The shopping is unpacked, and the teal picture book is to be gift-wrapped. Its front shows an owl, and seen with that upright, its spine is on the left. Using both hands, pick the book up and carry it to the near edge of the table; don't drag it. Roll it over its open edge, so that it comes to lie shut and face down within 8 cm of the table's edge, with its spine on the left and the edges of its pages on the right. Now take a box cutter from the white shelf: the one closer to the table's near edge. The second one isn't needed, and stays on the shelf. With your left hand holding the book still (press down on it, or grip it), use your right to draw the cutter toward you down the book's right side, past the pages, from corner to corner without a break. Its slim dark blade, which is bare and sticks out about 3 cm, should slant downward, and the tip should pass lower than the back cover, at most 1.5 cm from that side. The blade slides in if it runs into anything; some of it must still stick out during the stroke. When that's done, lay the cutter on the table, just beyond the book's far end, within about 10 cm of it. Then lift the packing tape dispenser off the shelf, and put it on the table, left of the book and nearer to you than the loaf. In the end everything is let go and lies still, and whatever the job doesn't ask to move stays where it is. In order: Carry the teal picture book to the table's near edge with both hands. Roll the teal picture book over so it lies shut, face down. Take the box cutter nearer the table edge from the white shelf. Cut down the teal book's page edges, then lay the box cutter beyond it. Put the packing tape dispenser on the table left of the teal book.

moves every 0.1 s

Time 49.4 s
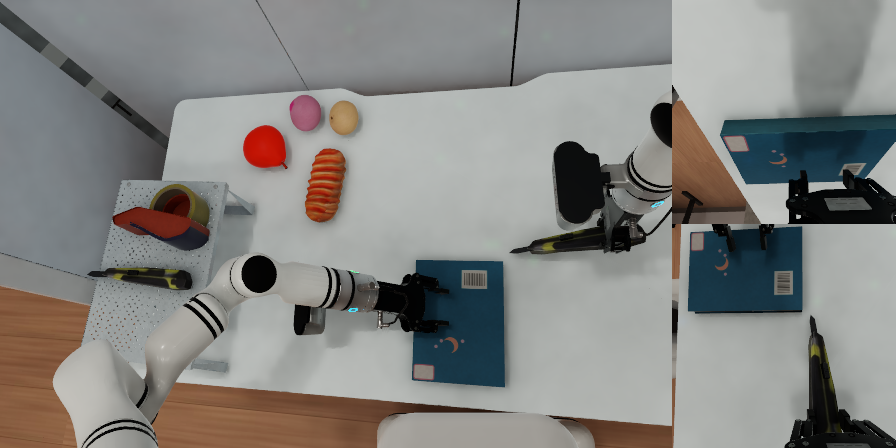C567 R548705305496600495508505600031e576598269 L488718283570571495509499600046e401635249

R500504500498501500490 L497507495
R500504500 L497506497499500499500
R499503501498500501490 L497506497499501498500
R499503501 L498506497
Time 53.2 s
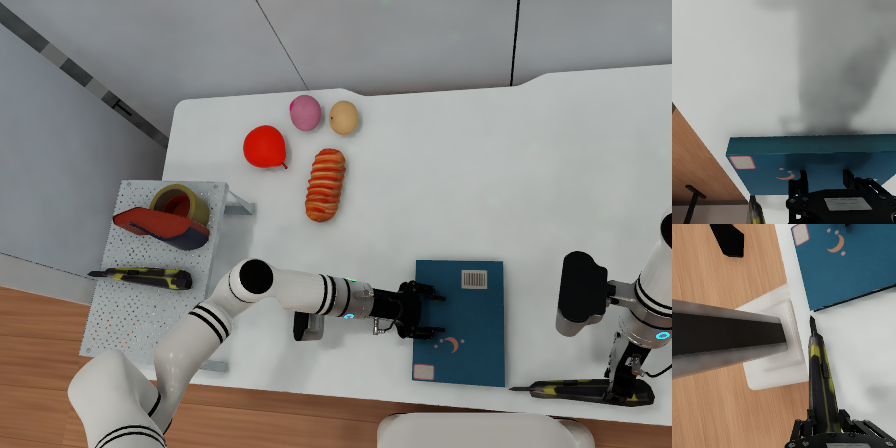C567 R542709251488589457529545585031e587602263 L486723281572569493509500600046e403638247

R499500480496503500490 L498504500
R500500483497502500490 L498504500
R506499492503500502490 L498504500
R511498497507499504490 L498504500
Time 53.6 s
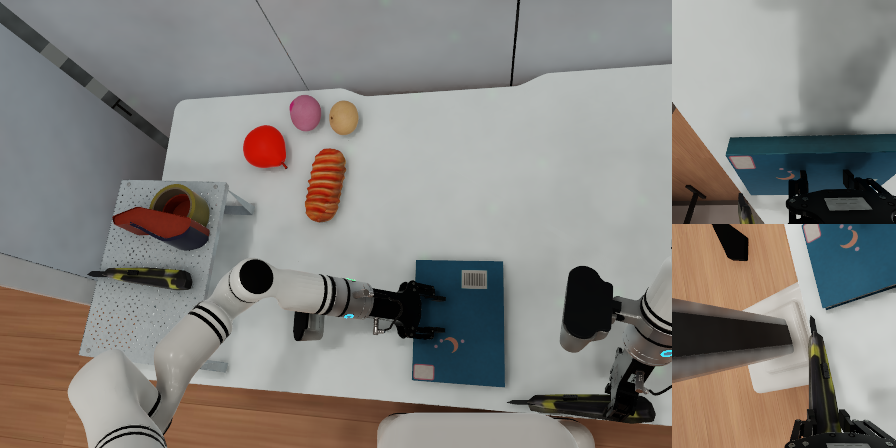C567 R542708246486589457528545585031e591600261 L486723281572569493509500600046e403638247

R517485501511499506490 L495492500
R517473507514498508490e534460472 L492480500
R513480508509499504490e520471482 L492484501
R508493505503501500490 L494497501
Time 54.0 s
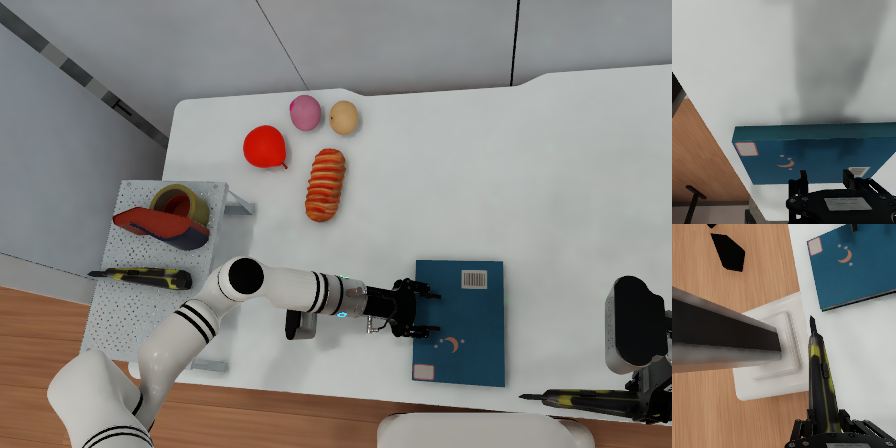C567 R547702248479593468523536591031e601591254 L485718281572569493509500600046e399635247

R502499501 L498501500
hold
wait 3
R494502512504500502490 L489490504501501505506
R488504525508499504490 L478480507502501510506
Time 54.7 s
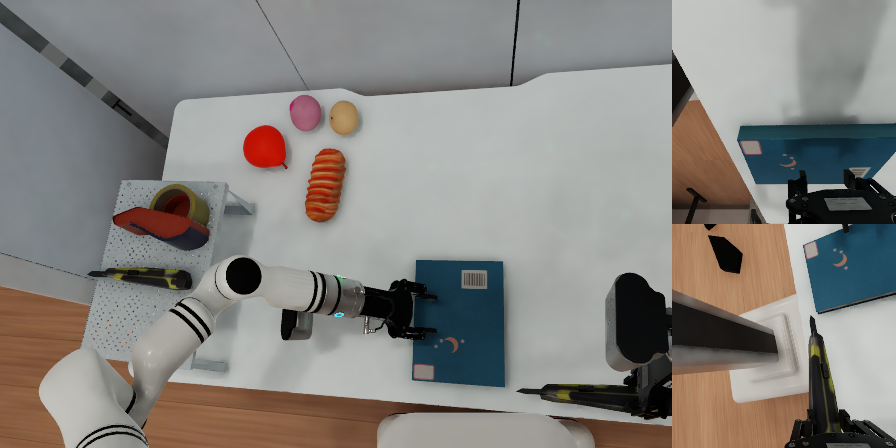C567 R545702251478593472522533592031e601591253 L482716281569572493509501600049e397632248

R486506532509498506490 L472475513504502512500
R491505520505499504490 L480484510503502508500
R491505519505500503490 L481484509503503509505
R488505526507499504490 L477479508503503511505
